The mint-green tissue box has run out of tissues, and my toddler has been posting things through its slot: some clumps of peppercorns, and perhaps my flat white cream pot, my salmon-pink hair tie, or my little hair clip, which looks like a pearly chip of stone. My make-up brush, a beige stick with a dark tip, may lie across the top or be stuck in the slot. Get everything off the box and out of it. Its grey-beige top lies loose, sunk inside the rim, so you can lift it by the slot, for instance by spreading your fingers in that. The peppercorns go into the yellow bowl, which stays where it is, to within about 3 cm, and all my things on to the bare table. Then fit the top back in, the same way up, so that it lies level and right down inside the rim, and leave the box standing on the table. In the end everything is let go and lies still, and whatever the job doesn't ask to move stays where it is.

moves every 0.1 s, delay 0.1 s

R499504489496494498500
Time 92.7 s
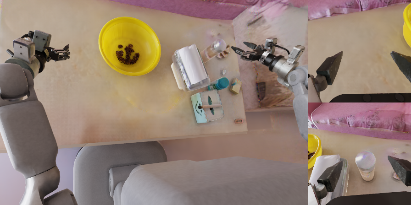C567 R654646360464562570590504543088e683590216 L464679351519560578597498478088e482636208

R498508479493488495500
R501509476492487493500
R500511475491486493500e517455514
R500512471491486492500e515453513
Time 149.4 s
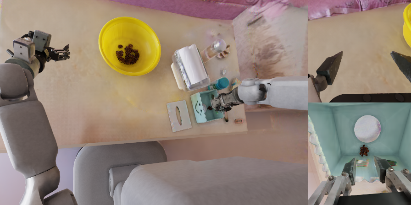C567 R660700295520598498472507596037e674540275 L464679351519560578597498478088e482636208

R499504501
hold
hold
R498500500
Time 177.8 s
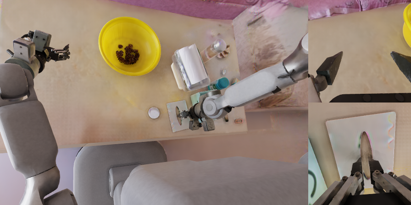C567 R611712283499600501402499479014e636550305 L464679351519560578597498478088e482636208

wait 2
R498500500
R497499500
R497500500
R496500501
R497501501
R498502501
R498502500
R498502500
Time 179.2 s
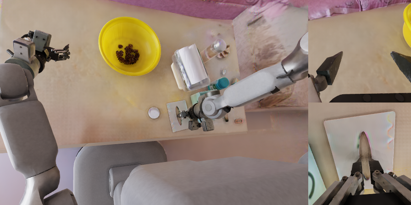C567 R610713283499600501402499479013e635551305 L464679351519560578597498478088e482636208

R500500500
hold
R500499500
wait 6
R500501500500500500516
R500501500500500500516
R500500500500500500511
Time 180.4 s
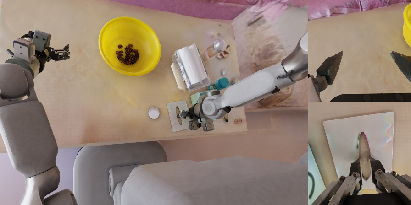C567 R610713283499600501402499479019e635551305 L464679351519560578597498478088e482636208

R500500500500500500509
R500501500500500500509
R500500500500500500509
R500500500500500500509
R500500500500500500509
R500497500500500500509
R500494500500500500509
R500490500500500500509
R500489500500500500509
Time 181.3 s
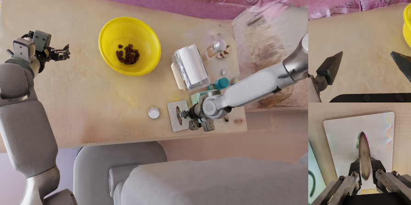C567 R610711283499600501402499479019e636548305 L464679351519560578597498478088e482636208

R500483500500500500509
R501479500500500499509
R500486500500500500509
R500494499500500500509
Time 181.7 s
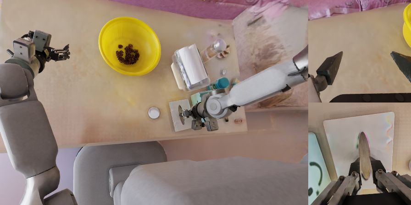C567 R610706283499600502402499479019e637544304 L464679351519560578597498478088e482636208

R501498499499500500509
R500499500500500500509
R500499501500500500509
R501499499500500500509
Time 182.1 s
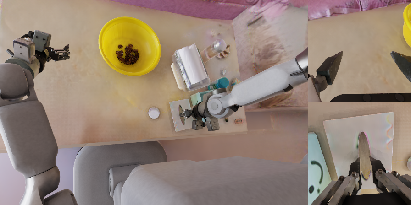C567 R610705283499600501402499479019e637542304 L464679351519560578597498478088e482636208

R500500499500500500509
R500500500500500500509
R500500500500500500509
R499500500500500500509
R500484501500500500509
R501469501500500500509
R507455504500500500509
R512448506500500500509
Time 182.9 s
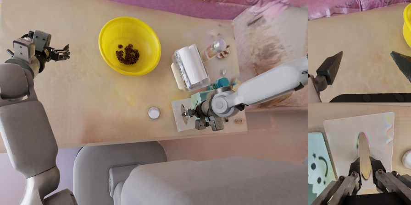C567 R611694283499600500402499479019e639533301 L464679351519560578597498478088e482636208

R521464513501500500509
R529483517501500500509
R535492517501501499509
R536496519501501499509
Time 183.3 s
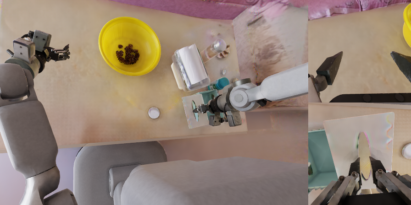C567 R619685287498600500402498478019e644520295 L464679351519560578597498478088e482636208

R532499516500500499509
R528500515501500499509
R522500512501500500509e511498493
R516500507500501500509e509499494
